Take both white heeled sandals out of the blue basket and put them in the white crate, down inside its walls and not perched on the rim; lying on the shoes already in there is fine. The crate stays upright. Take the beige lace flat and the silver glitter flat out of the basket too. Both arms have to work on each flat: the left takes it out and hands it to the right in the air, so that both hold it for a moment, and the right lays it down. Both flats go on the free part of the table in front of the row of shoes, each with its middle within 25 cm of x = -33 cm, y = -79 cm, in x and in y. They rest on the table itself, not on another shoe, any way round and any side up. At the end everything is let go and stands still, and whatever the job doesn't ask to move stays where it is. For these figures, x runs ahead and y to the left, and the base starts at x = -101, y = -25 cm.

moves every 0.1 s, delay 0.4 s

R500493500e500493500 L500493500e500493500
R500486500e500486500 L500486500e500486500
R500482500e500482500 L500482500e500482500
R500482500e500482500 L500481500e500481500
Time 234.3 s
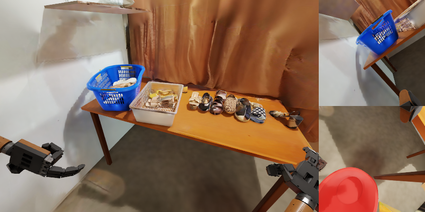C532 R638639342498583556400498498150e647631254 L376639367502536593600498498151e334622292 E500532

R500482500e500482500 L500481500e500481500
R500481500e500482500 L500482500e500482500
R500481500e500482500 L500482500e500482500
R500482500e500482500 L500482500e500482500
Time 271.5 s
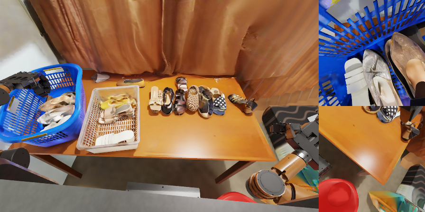C550 R640636331502583556400498506150e642629242 L319649407520597488442521579041e337626289 E504550

L499469501
L500484501
L500495501
hold
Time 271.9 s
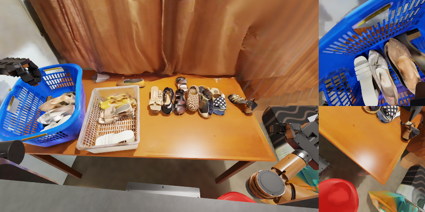C550 R640636331502583556400498506150e642629242 L319626407519597488442521579041e331621296 E504550

hold
L500511499501500501510
L500523498501500501510
L502539496501500499523
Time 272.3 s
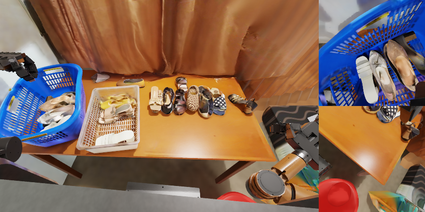C550 R640636331502583556400498506150e642629242 L318622407519598489442520579041e329620297 E504550

L502551495501499499520
L503556494501499500526
L503555494501499500519
L502543495501499499517
L502531496501500499510
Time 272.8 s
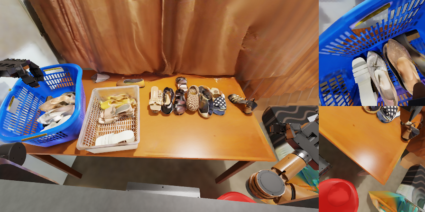C550 R640636331502583556400498506150e642629242 L318634406518598491442518579068e334624292 E504550

L501516498
L500504499
hold
hold
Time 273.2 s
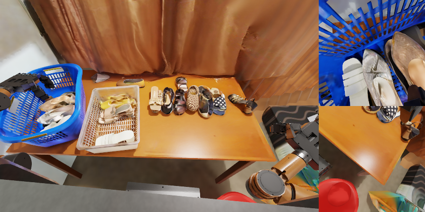C550 R640636331502583556400498506150e642629242 L319654405518598494441516579099e341629284 E504550

L500506500
L501512499
L501522498499499500500
L501528498
L502525499
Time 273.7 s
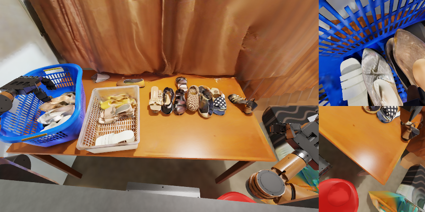C550 R640636331502583556400498506150e642629242 L319658404518598494441516579101e341629282 E504550

L501520499
L501515499
L500513499
L500509500
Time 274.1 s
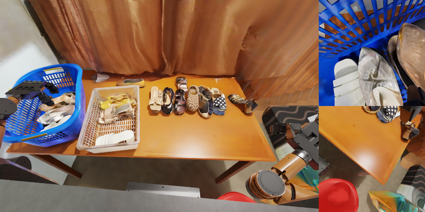C550 R640636331502583556400498506150e642629242 L319667404518598493440516579101e342629281 E504550

L500505500
L499502502499500499471
L499501504499500499471
L498500507500500500467
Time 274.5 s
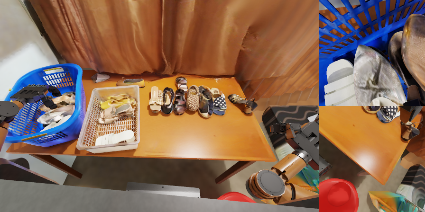C550 R640636331502583556400498506150e642629242 L320674404518598493440517579101e341629280 E504550

L498500507500500500469
L498497505499500501484
L499495503
L499490503
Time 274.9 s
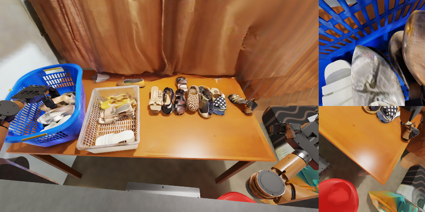C550 R640636331502583556400498506150e642629242 L319675405519598492441518578062e340629282 E504550

L499486503
L498475504
L499464504
L499454503
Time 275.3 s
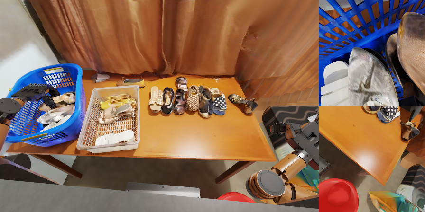C550 R640636331502583556400498506150e642629242 L319673407518598491440518578044e340629284 E504550

L499448502
L499447501
L499446501
L499446501
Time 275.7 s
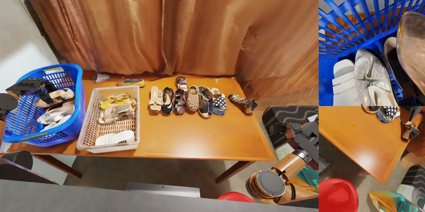C550 R640636331502583556400498506150e642629242 L319661408519598491440519578043e340628287 E504550

L499446502
L499457501
L499469501
L500484501
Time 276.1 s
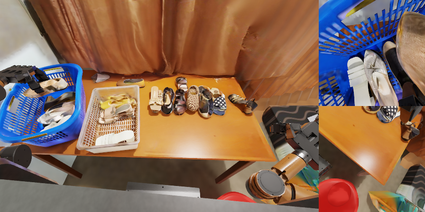C550 R640636331502583556400498506150e642629242 L319639408519598491440519578043e337626292 E504550

L500495501
hold
hold
R487497505499496501500 L514500501500501499500
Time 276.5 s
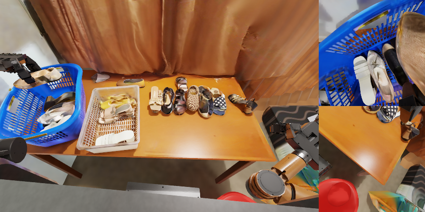C550 R640636331502583556400498506150e642629242 L318623408518598491440518578042e332622298 E504550

R475495510498493501500 L528500502500502499500
R458491516498488502492 L546501503499504500500
R445489521497484503492e483505510 L560502504498506500500
R442488522497484503495e481505515 L565501505498506499500
R442488522497484503495 L564501506499505499500
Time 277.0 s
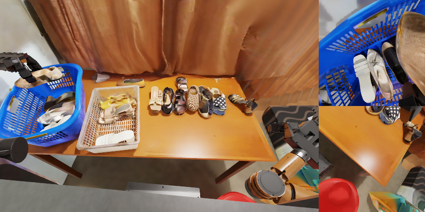C550 R636635332500584555400498502150e641629243 L322623408519598491441519579042e334622299 E504550

R441487523497483503495 L564501505499506499500
R442487522497484503500 L565501504498506499500e525503511
R442487522497484503494e483501534 L565501502498505500500
R442487522496484503495e485500539 L564502500498506500500
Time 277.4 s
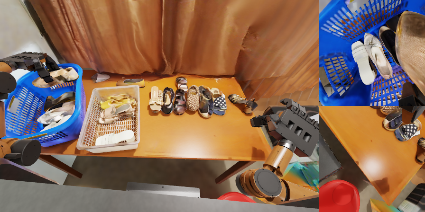C550 R613631341485586549402494480138e634631249 L347624410519597487447521582042e345626303 E504550

R442486523497483503495 L564501498499506499500
R441487523497483504500 L563500496499505499500
R442487523497484503495 L564501494498505499500
R442486523497484503500e483490541 L564501492498505499500
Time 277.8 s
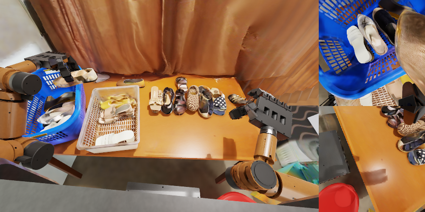C550 R588627351470588538411488457126e627632260 L375625411518597483454524586042e357628307 E504550

R442487522497484503494e486487546 L563501489499505500500
R443486523497484502500 L563501488499505500500e518497500
R443486523497484502495 L563501485498505499500e512496502
R443486523497484503500 L560502484498505500500
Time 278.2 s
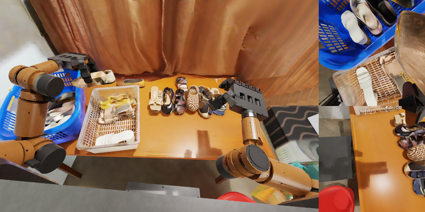C550 R562622361458588524425481436116e618630273 L402625408518596479461527588042e372628309 E504550

R443487523497484503495e489475543 L562501483499505500500
R443486523497484503500e491470546 L562501482499505500500e518494502
R457488519498487501500 L562501481498505499500e513492506
R469491514498491501500 L560502482499505500500
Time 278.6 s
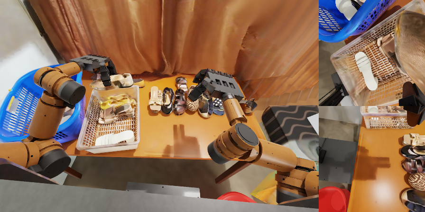C550 R537617371451587507444475421105e612624289 L429626402518595475467529590042e381627309 E504550

R484495507499496501500 L561501482499505500500
R497497502e505490513 L562500482499505500500e522487509
Re508490513 L549499486499504500500e511488513
R501499501 L533500491500503501500
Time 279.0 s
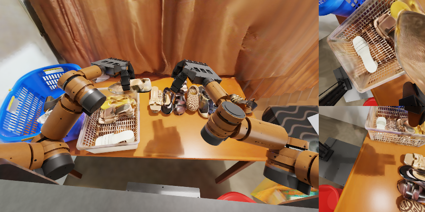C550 R516613380448585492463469412100e608615304 L455627394517594472474532591042e391625310 E504550

L517500495
L504500498e499498504
Le496498504
hold
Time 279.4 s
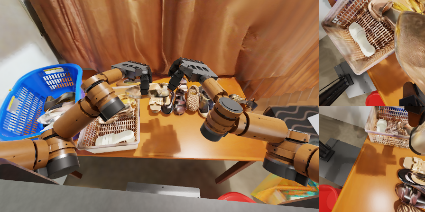C550 R513612381448585491465469412100e609612308 L480628387515594469480534592042e399621312 E504550

hold
hold
hold
R494505500
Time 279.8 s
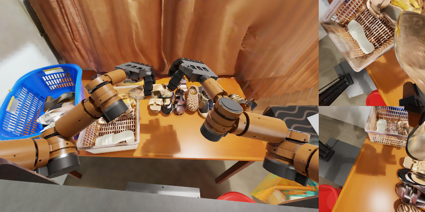C550 R513612381448585491465469412100e608612308 L480628387515594469480533592042e400620313 E504550

R489510499
R482517499501500499500
R477523499e488493502
R480523499e490492504
R485519501
R489514500
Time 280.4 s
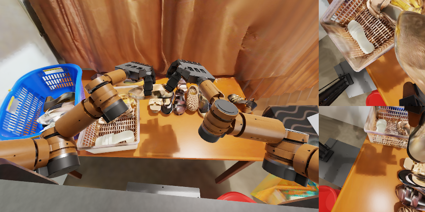C550 R509617381447585491465469412100e606611308 L481628387515594469480533592042e400620313 E504550

R493510500
R497505501501500500477
R499501502501500500477e502492508
R501500504500500499473e502490511
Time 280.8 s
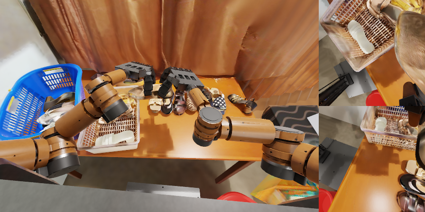C550 R502625381448585491465470411100e602609308 L480628387515594469480533592042e400620313 E504550

R501498507500500499474
R500499506500500500484
R501500506500500500492
R501499503
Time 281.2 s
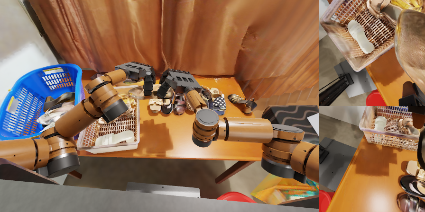C550 R501627381448585492465470411067e602608309 L481628386515594469481534592043e400620313 E504550

hold
hold
hold
hold
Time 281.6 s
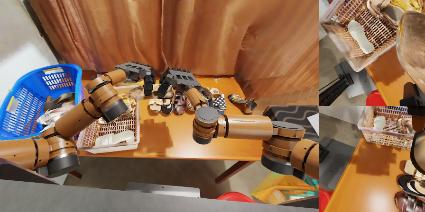C550 R501626384448585492465470411037e602607310 L481628387515594469480533592042e400620313 E504550

hold
L500499498500500500528
L500499495500500500528
L499500493500500500540e489498509
L497500492500500500530e484497512
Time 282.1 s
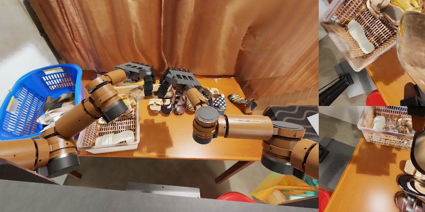C550 R501626384448585492465470411039e602607310 L481628387515594469480533592042e400620313 E504550

L491492497500500501511
L490485499
L485474500e489489521
L480467500e485485528
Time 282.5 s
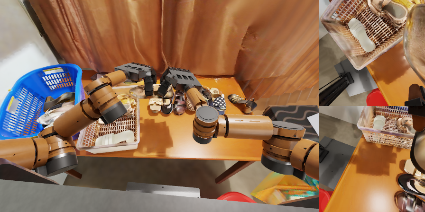C550 R501626384448585492465470411039e602607310 L480628384515594469480534592099e397619315 E504550

L482471502
L488479502
L494489501
L499496500e495496506
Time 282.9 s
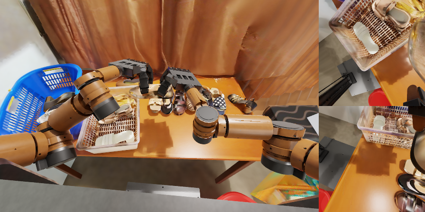C550 R501626384448585492465470411039e602607310 L473618383515594468480534592100e394617321 E504550

Le495497504
hold
hold
hold
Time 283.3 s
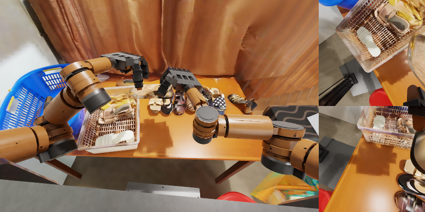C550 R501626384448585492465470411039e602607310 L470613384515594469480534592100e392614326 E504550

hold
hold
R513503496500502500500 L488501505499500501500
R525507491500504500500 L476502510498499501500
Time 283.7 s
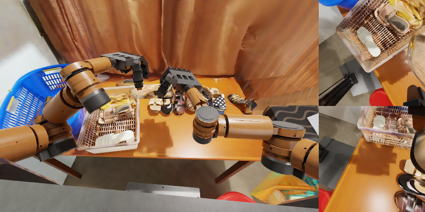C550 R501626384448585492465470411039e603607310 L470613384515594469480534592100e390613327 E504550

R542512485500506501500 L460503516497497502500
R555515481500507501500 L447504521497496503500
R560517480500507500500 L443503523496496503500
R560517480500508500500 L444504522495496503500
R560517480499508500500 L444503523495496502500
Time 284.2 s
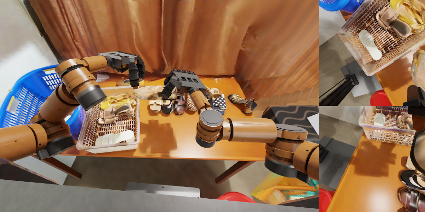C550 R511629380447585495460470413039e610612307 L460614388514593466478536591100e385613328 E504550

R559517479499507501500 L444503523495496502500
R560517479500508501500 L444504522495496502500
R560517480500508500500 L444504522496496502500
R560516479499508500500 L443503520496496502500e478495501
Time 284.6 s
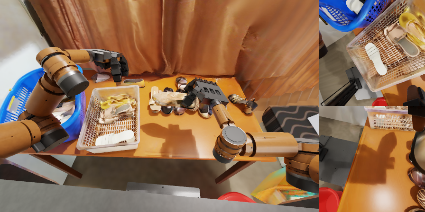C550 R537636371447585501450470419039e628620298 L436616398511591461471541587100e372612332 E504550

R560517479499508500500 L443504516496496502500e479496500
R560517479500507500500 L445504511497495501500
R561516479500507499500e541492460 L444504508498495501500
R561517479500508499500e538489459 L444505503500496501500
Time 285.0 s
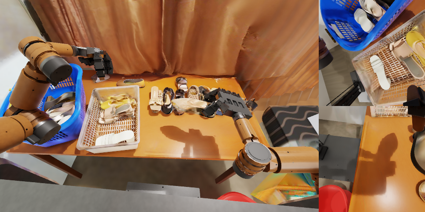C550 R563642362446584508441469425039e646622286 L412618407510589455465545582100e360609333 E504550

R561517479499509500500 L443505499500496501500
R560517479499508500500 L443506494501496501500
R560517479500507500500 L444505491502495500500
R552522482500506499500 L444506486503495500500
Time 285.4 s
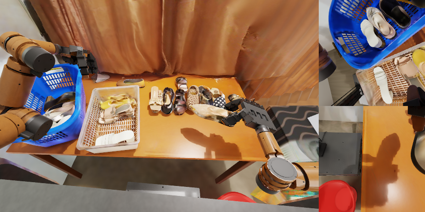C550 R589649353447583515433469432039e664618271 L388620411511588454460547579100e349609330 E504550

R545527484499506499500e515485476 L443506482504495500500
R530536489499504499500e503496481 L443507479505495500504
R519544493 L444507477505495500500
R509550497 L448510477506496500500e490514457
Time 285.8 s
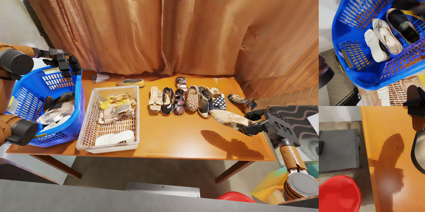C550 R612657344447583520427468440039e676611260 L364622408514589457454544577100e336611320 E504550

R503554499 L452513477507496500500e496515456
R499541500 L463520477507496499500
R499527500 L472525477506497500500
R500518500 L484533477506498500500
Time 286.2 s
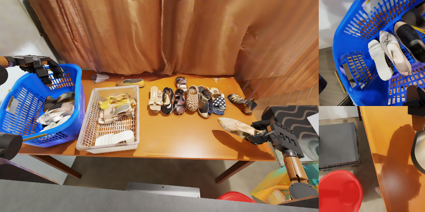C550 R621672341448583522425468443039e677610255 L342625400516592465450538578104e328615304 E504550

R500512500 L493540478506499499500
R500505500 L501546478505499498500
L506548478505499499500
L506538482504499499500e515500460
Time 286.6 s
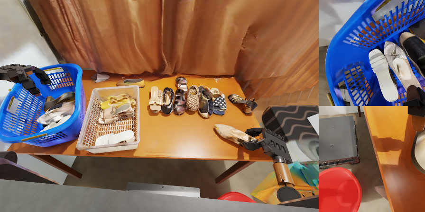C550 R621688341449583522424468443039e670616256 L328633391517596477446529579104e330622285 E504550

L505528486502500499500e504495469
L502515492
L501504498
hold
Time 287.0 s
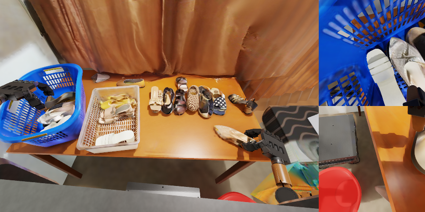C550 R621690341449583522424468443039e669617256 L328653382518597487445521581104e341628266 E504550

hold
R498500498500501500532 L500505500500499500500
R496500495500501500532 L500512500
R495500494500500500540 L501521500500498499500
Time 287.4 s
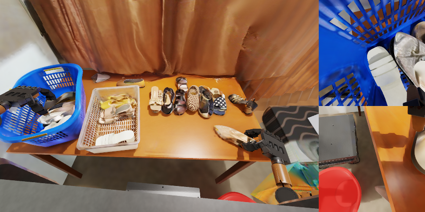C550 R621690341449583522424468443039e669617256 L328657380518598487446521581104e342627260 E504550

R495500493500500500533 L501527500500497499500
R497493496500500500514 L501524499e502498494
R499486498 L501518499e496496494
R500472499 L500515499
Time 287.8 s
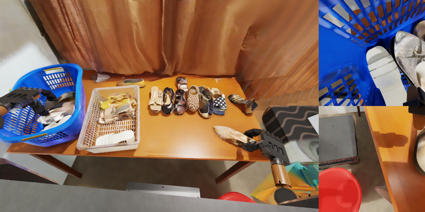C550 R620690340449583522424468443078e668617255 L328661380518598487445521581104e343628260 E504550

R500461499 L500512500
R501452500 L500508500
R501446500 L500505500
R500444500 L499504502500500500468
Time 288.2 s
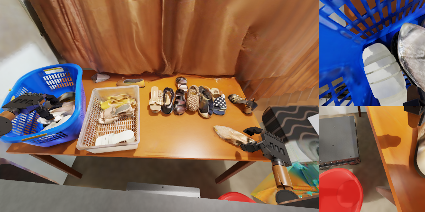C550 R619684338449583522424469443102e671615254 L329671380519597488443521580104e344628258 E504550

R500445500 L498503503500500500468
R500457500 L498501505500500500469
R500468500e505493490 L499499506500500500470
R500484500e501497488 L499497504500500500487
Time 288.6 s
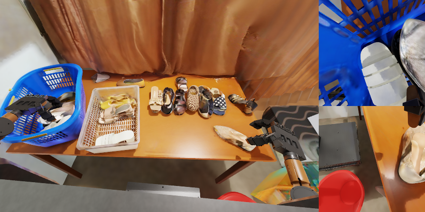C550 R619665338450584522424469443102e677609253 L329674380519597487443521579090e344627258 E504550

R501496500 L499495503500500500507
L499490503
L499486503
L497473508
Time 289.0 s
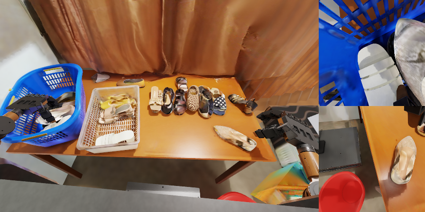C550 R619648338449583522424469443102e681605251 L328674382519597487443521580041e343628260 E504550

Re498501490 L496462512
Re497501489 L494453516e487497519
L493449518e481494523
L492448519
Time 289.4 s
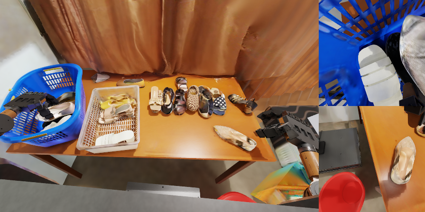C550 R619648338449583522424468443102e681605250 L328669384519597487443522579045e343628262 E504550

L493446520
L493446519
Re497501489 L493446519
Re497501489 L494458515
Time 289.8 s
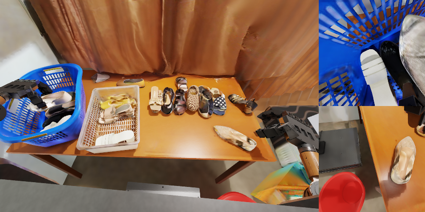C550 R620648338449583522424468443102e681606248 L325649390519597487443522579044e337627271 E504550

L496469512
L498484506e488490506
L499495502e494495498
hold
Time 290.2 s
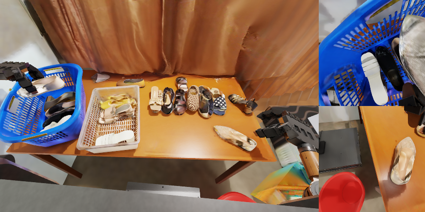C550 R619648338449583522424468443102e680606246 L323628398519597487443522579044e328621284 E504550

hold
hold
hold
hold
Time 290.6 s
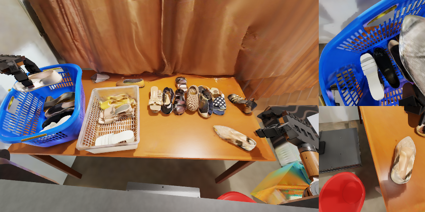C550 R619648338449583522424468443102e680606245 L322622400519597487443521579044e324618288 E504550

R491497510500499500500 L513500503
R482494520500497500500 L526500507499501500500
R470488535501495501500 L544501512498504500500
R461484546501494501500 L557502515498505499500
R456481546501494501500e466528533 L561502516499504499500
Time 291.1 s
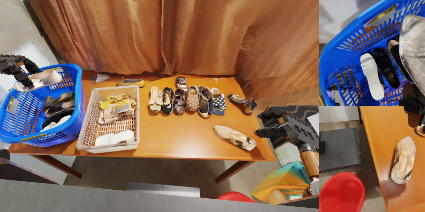C550 R619648339449583522424469443102e679607246 L323622400519597487443521579044e325618289 E504550

R454481543501494500500e463526533 L562501516499504500500
R451481536500493501500 L562501514498505500500
R448479530500492501500 L561501512498505499500e525502524
R444478523501492501500 L561501508498504499500
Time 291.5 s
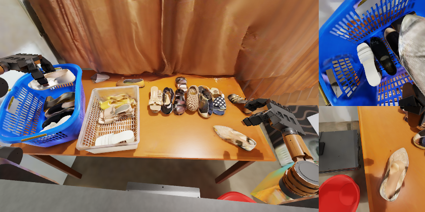C550 R605643354448584517429469437102e671615258 L343623405519597484447524581044e332621296 E504550

R441477517501492501500 L561501505498504500500
R440477513500491500500 L562501501499504500500
R438476511500491500500e454503527 L561501498499504499500
R438476510500491501500e453500525 L561501493498504499500
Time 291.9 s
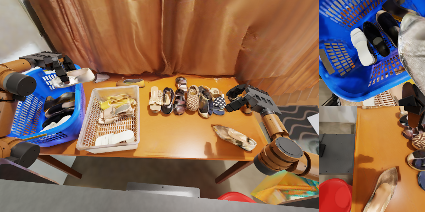C550 R581635370447584511437469429101e653624275 L372624410518596479453527584044e346624307 E504550

R438477509500491501500 L561501490498504500500
R438477509500491500500 L562501487499504500500
R438476510500490500500 L562501485499504499500
R438476510501490500500 L561501484498504499500
